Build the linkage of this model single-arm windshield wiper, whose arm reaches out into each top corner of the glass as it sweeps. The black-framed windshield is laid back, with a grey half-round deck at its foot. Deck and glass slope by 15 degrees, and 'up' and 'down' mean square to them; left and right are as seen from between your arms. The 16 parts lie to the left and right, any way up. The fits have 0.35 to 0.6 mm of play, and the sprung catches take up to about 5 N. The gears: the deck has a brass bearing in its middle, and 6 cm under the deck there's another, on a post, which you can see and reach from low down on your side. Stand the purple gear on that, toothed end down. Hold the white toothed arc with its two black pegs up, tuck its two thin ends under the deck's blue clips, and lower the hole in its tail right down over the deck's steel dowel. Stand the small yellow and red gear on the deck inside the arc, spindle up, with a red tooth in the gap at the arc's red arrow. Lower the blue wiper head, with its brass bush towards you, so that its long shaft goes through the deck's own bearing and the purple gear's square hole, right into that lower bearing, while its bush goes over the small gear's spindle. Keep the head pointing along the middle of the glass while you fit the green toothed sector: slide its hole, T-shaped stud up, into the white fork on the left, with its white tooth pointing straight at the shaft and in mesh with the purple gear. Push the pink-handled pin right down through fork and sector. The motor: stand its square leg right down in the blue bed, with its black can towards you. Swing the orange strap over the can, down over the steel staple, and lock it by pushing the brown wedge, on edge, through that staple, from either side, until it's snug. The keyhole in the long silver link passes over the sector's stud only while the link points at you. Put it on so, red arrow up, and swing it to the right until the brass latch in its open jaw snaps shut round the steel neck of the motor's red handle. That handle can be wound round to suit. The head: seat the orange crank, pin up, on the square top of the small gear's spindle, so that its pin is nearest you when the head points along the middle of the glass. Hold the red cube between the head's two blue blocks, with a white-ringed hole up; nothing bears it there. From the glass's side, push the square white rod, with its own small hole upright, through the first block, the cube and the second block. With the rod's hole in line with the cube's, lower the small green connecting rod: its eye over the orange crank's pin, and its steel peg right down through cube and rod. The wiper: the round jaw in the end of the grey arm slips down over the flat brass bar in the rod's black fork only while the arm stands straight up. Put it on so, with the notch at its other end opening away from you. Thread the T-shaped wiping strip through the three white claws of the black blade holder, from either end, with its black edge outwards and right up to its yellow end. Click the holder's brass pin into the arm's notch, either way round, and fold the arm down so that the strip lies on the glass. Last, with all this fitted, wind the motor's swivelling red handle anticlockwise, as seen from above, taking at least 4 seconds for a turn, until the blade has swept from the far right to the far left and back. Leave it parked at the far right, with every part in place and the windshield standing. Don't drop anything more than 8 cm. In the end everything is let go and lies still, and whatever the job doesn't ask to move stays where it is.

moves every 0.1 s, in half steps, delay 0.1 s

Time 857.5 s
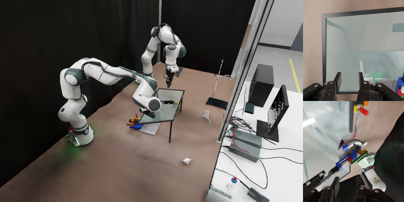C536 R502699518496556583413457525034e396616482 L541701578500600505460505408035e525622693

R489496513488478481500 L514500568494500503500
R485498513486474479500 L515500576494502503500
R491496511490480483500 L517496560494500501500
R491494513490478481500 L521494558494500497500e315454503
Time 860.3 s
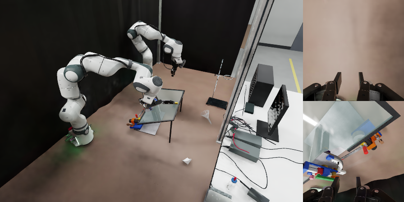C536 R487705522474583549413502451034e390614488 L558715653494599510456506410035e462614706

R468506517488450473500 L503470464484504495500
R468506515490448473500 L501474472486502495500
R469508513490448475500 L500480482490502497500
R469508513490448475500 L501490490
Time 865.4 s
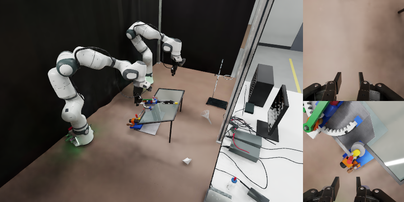C536 R470715529486599493548500412034e371610495 L558711648497600503454501411035e459615707

R460506496489444489500
R460506496489444489500
R460506496489444491500
R462506497489444491500
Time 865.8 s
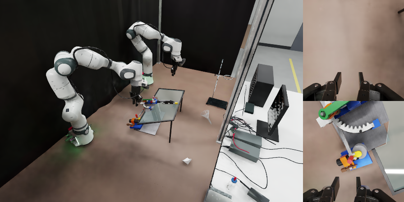C536 R468717530493599485571495429034e367609496 L558711648497600503454501411035e459615707

R464506495489446491500
R464506495489446491500
R464506495489446491500
R464506495489444493500
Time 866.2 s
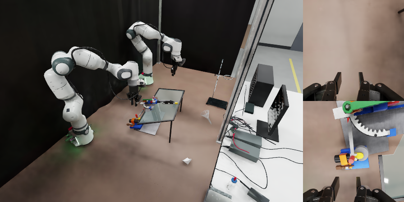C536 R465719530500598480587490452034e363609496 L558711648497600503454501411035e459615707

R467506493489444493500
R467504493489444493500
R469504493487444493500
R469504493487444493500
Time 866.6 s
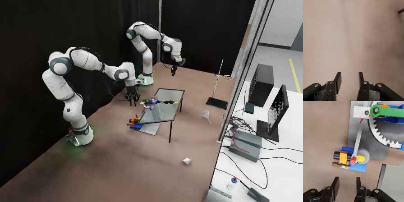C536 R463720531508597476597487480034e359609495 L558711648497600503454501411035e459615707

R469504493487446493500
R470504493487446493500
R471504491487446493500
R473504491487444493500
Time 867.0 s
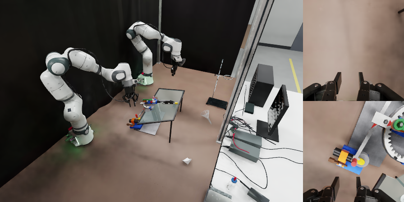C536 R462722532517595473598485509034e356609494 L558711648497600503454501411035e459615707

R473504489486444495500
R473502489484446495500
R475502490484446495500
R477502490484446495500
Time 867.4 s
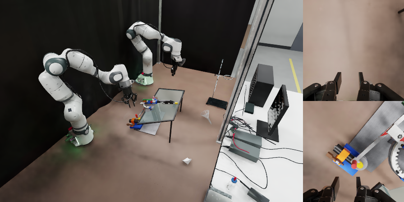C536 R461724532526593472592486537034e353609493 L558711648497600503454501411035e459615707

R477502490484446495500
R477502488484446495500
R479500488486446495500e453508462
R479500488486446495500e456508460
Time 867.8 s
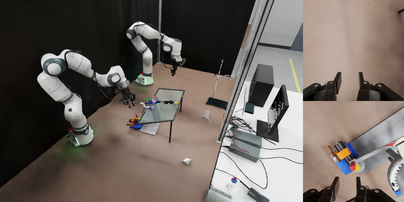C536 R460725533534590473577489562034e350610492 L558711648497600503454501411035e459615707

R479500488486446495500
R479502490484446495500
R479504490484446495500
R479504490484446495500
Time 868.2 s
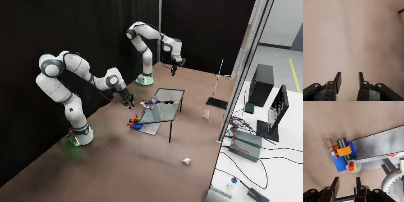C536 R460727533542588476557495582034e348610489 L558711649497600503454501411035e459615707

R489518487488456495500
R495528484492466495500
R500528482496478496500
R504530482498488498500
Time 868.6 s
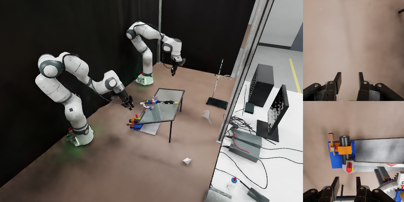C536 R460729532549585481537500593034e348610488 L558711649497600503454501411035e459615707

R505532484
R505532488e532496505
R505530492e532496505
R504526496
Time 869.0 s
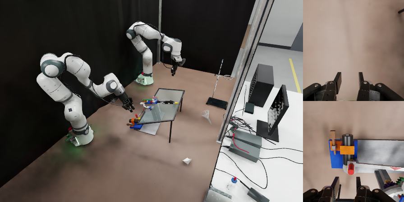C536 R462733530550584481533501595034e351610490 L558711649497600503454501411035e459615707

R506522499
R508520499
R508518497
R506514499
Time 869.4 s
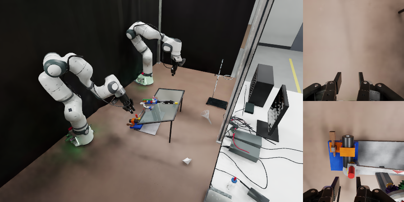C536 R463736529550585481532502595034e354609491 L558711649497600503454501411035e459615707

R502510500
R500506500
hold
hold
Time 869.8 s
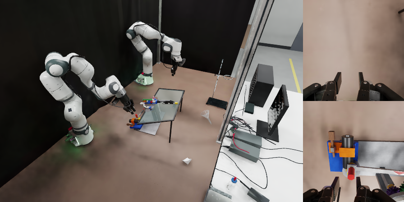C536 R464737529550585481532502595034e356609491 L558711649497600503454501411035e459615707

hold
hold
R496502500
R496502500
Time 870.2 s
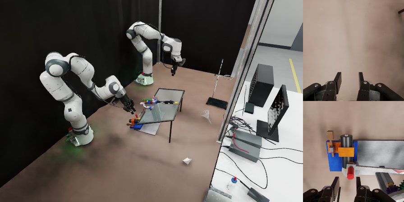C536 R464737529550585482534500594034e357609492 L558711649497600503454501411035e459615707

R496502498
R506516499
R514526497
R516528499
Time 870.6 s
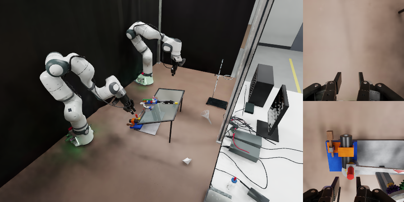C536 R464738529551584482534500594034e357609492 L558711649497600503454501411035e459615707

R520528502
R523522508
R523518510
R519512510
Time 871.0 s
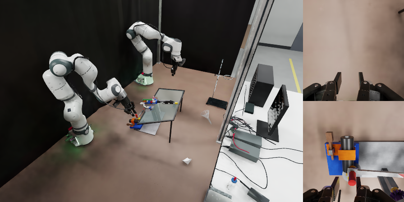C536 R465742528550585482534500594034e363609493 L558711649497600503454501411035e459615707

R517510508
R518510506
R516506505
R516508505
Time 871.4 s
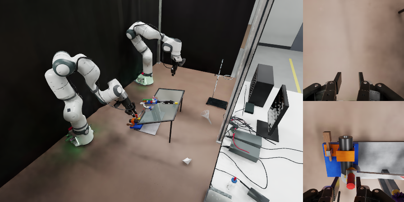C536 R467744528550585482534500594034e367609494 L558711649497600503454501411035e459615707

R518508506
R515506507
R513502507
R511500509
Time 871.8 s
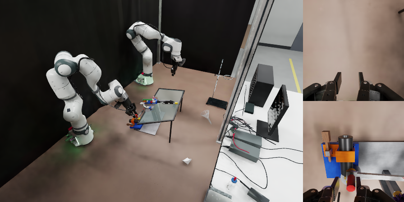C536 R468746527550585482534500594034e369609495 L558711649497600503454501411035e459615707

R511496509
R509496509
R509496507
R508496505
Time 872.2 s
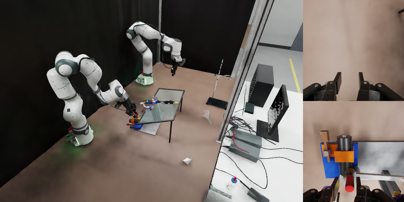C536 R468746528550585482534500594034e370609495 L558711649497600503454501411035e459615707

R506498503
hold
hold
hold
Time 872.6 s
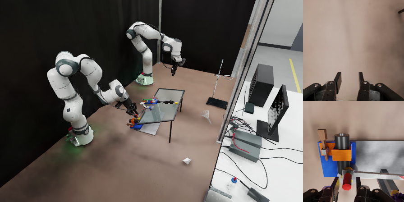C536 R469746529550585483534499594034e370609495 L558711649497600503454501411035e459615707

hold
R498500498498500500466
R498500498498500500466
R498500498500500500467
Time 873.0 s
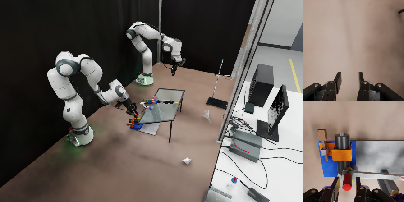C536 R469746529550585482534500594026e370609495 L558711649497600503454501411035e459615707

R500498500500500500482
R500498500500500500484
R500498500500500500484
R500498500500500500484
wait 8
R490500495
R483502492
R479502486
R476502480
R474502474
R473502467
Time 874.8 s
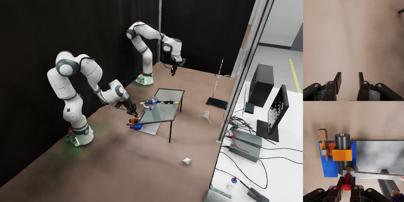C536 R469746528550585482534500594017e370609495 L558711649497600503454501411035e459615707

R473502461
R474502457
R474502451
R477500446
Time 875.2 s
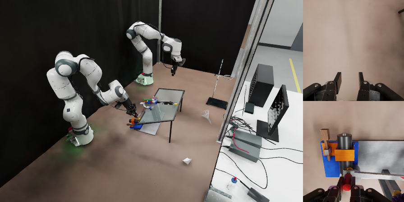C536 R469746527550585483533499594017e369609495 L558711649497600503454501411035e459615707

R479498440
R482498434
R488496433
R494494433
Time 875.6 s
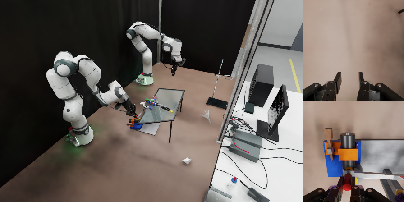C536 R468746525550585484533498594017e369609494 L558711649497600503454501411035e459615707

R502492438
R503492444
R507492450
R508492453
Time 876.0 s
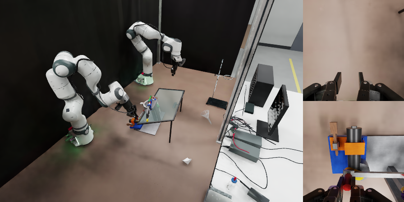C536 R470745521550585484534498594017e369609493 L558711649497600503454501411035e459615707

R514490453
R520490454
R516490455
R518490457
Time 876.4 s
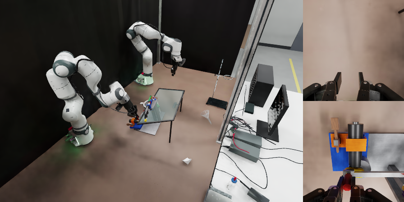C536 R472744520550585484533498594017e369609493 L558711649497600503454501411035e459615707

R520490460
R522490462
R526488462
R527488464
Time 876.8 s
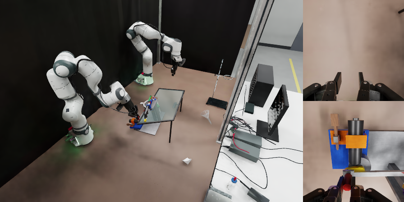C536 R474744519550585484532498595017e370609493 L558711649497600503454501411035e459615707

R527488464
R523490466
R521490466
R517490465
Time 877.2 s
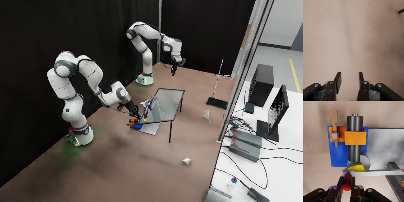C536 R475743519550585484532499595017e371609493 L558711649497600503454501411035e459615707

R517492465
R515492465
R515492465
R515492465
R515492465
R523490468
R531488471
R538486475
R542486480
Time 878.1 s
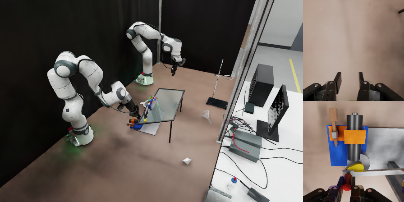C536 R476743519550585484532499595017e371609493 L558711649497600503454501411035e459615707

R544486484
R543486486496504500490
R545486492496504500490
R549486496496504500490
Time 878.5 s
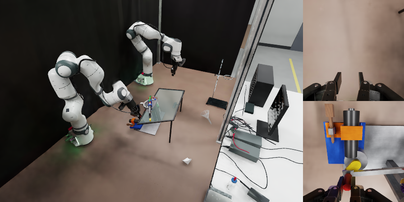C536 R478743520550585485532498595017e373610493 L558711649497600503454501411035e459615707

R550486501
R552486507
R551488513
R551488517
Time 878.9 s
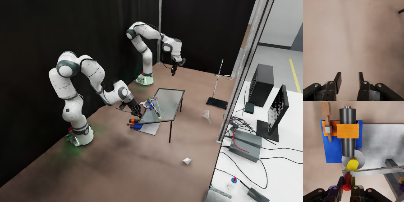C536 R479743522549585483533499594017e374610494 L558711649497600503454501411035e459615707

R550488523
R548490526
R545490530
R541492532
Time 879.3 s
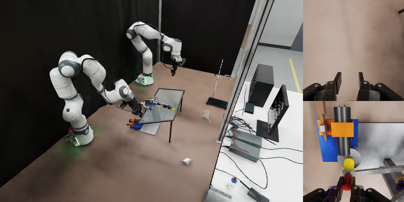C536 R481743524549585482534500594017e375610494 L558711649497600503454501411035e459615707

R539492536
R535494537
R531494539
R528496545
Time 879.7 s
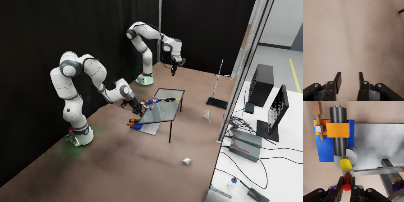C536 R481743526549585481533502594017e376610495 L558711649497600503454501411035e459615707

R524498548
R521498552
R519498554
R515500554
